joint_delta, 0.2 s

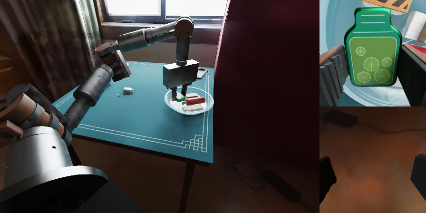R joints -102 78 112 -98 24 45 -11, 651 -465 -364, 73 -1 -69, 1 -100 3, 72. L joints -16 51 -5 -83 -102 105 -126, 635 368 70, 0 0 -100, 93 -37 0, 41. Torso joints 155. Base. Head 41 37. Camera 133 49 439, 61 53 -59, 65 -76 -1

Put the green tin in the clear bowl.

L512496502490507488498489 B500500500 E499499
